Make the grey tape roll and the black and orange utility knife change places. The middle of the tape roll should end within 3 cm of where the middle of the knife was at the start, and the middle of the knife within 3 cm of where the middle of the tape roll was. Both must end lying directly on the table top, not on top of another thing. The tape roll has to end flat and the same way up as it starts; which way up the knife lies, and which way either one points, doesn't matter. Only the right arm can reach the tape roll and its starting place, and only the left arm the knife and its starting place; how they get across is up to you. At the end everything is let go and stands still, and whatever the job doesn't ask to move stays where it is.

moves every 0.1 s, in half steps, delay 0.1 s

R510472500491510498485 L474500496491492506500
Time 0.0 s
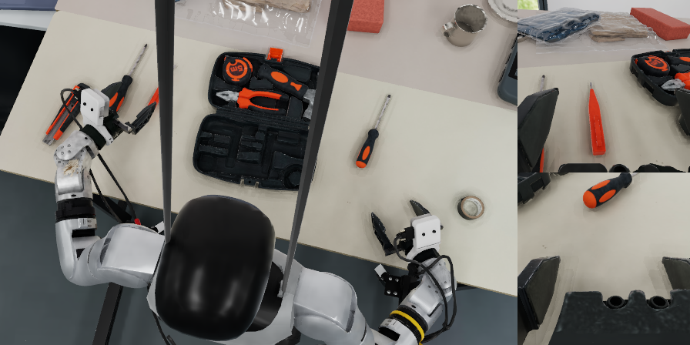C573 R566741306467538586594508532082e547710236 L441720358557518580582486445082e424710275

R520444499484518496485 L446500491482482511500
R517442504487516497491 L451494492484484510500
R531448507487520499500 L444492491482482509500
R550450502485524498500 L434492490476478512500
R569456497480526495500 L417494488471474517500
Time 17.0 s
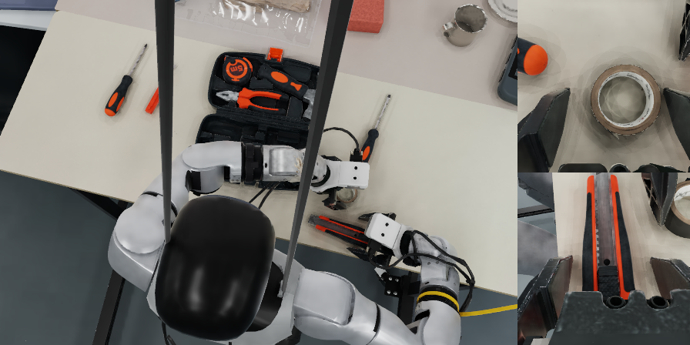C573 R546745293432568528537499593048e562694242 L545744314560579493488501401053e476695312

R499508494495496497475 L498508492499502502480
R499508494495498497487 L496508493499500502487
R498508492495498497487 L496508493499500502487
R498508492495498497487 L496506493499500502487
R502476491 L493476496
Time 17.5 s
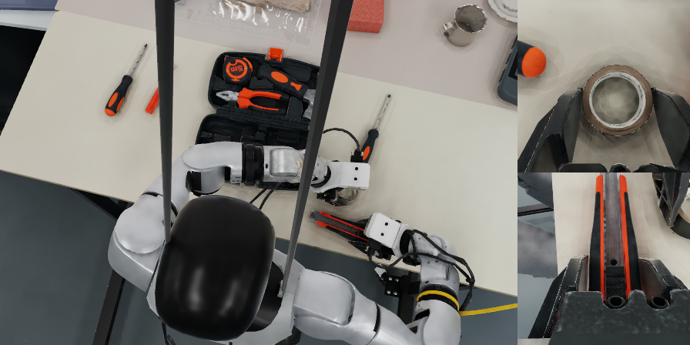C573 R546745293432568527537499593037e562692242 L546744314561579493488501401047e475694313

R506448490 L489448497
R521418495 L476418502
R533402508509498504490 L469402510
R525432508507498502490 L478432503
R511462512509500502490 L497460495499504494490
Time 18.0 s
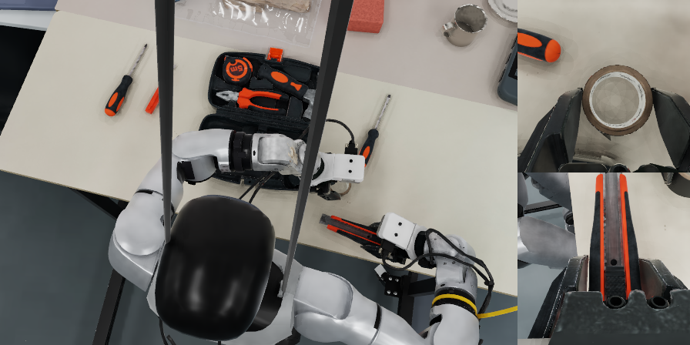C573 R552733290433570525537503593037e564684240 L539732314558581492488499401047e472691316

R500486508 L506480499
R499492506 L509484502
R499492506 L507486504
R499492504 L507486504
R499496502 L507488502
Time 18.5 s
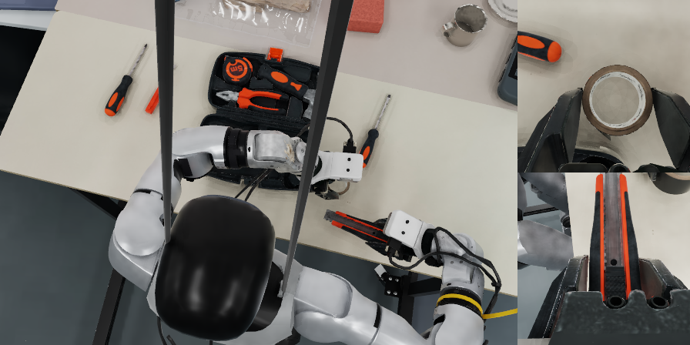C573 R552732291433570526537501593037e564683240 L540731314559581492487500401047e471690317

L505492503
L502496501
hold
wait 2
R528498495 L475498514500488500490
R553496491500502500490 L449498529500478500490
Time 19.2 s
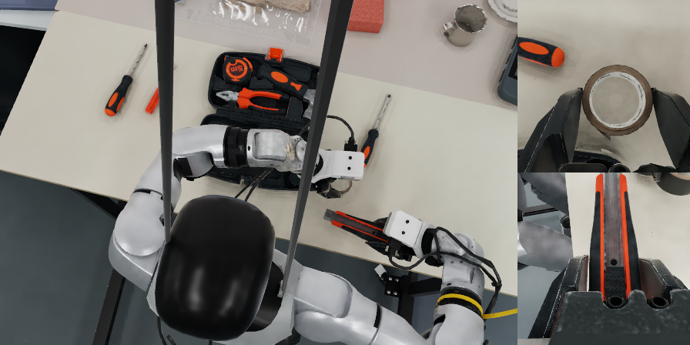C573 R553731291433569526535500594037e564683240 L538730316560580495491500400047e467691317

R569498489498520500490 L433496531498474500490
R568502485496536501490 L431496529500474500490
R566500492498546500490e500484492 L433492529500474500490
R567498504502548500490e501484496 L431492531500472500490
R568498508502548500490 L433492531500472500490
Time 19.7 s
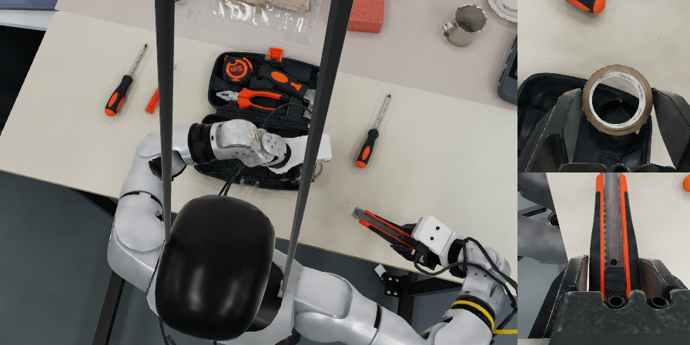C573 R566731289440570539556501583037e564683240 L523730324559580507512500401047e456695317

R568500508500548502490 L430494532500472500490
R568502510498550500490 L430496532500472498490
R569500514500550500490 L430496532500472498490
R568500516500550500490 L431496529500472498490e437490487
R570502516498550500490 L430494532500472500490e437482487
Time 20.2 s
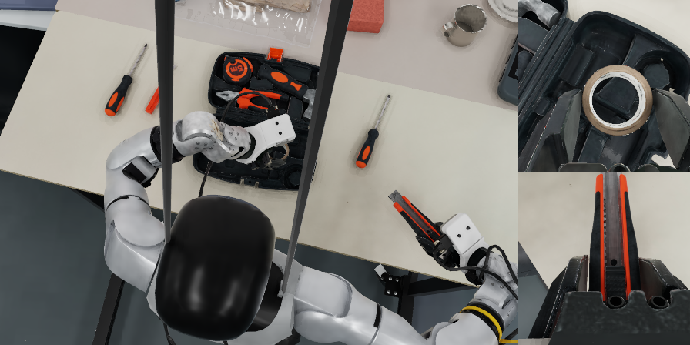C573 R580730293457570558581500559037e565682240 L507729333556580522535501406047e443697313

R568502516499550502490 L432496525498472499490
R566504519498550500490 L432502523496472499490
R566506517498548500490 L431498527498472499490
R566506517496548501490 L429498528500472498490
R566508517496548501490 L427498528500470498490
